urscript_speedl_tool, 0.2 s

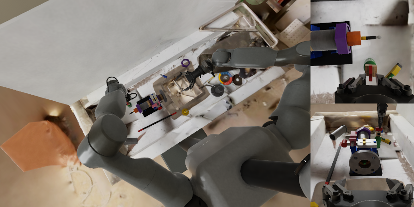R 160 896 291, -72 58 -39, -48 0 88, 89. L -207 936 186, 0 100 0, -90 0 -43, 23. Camera 1069, 0 98 18, 100 0 0

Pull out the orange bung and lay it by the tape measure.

speedl(in_tool([0.000, 0.000, 0.000, 0.00, 0.00, 0.00]), a=5) # right
rq_move(0) # right
speedl(in_tool([0.043, 0.000, -0.103, 0.03, -0.04, 0.36]), a=5) # left
rq_move(186) # left
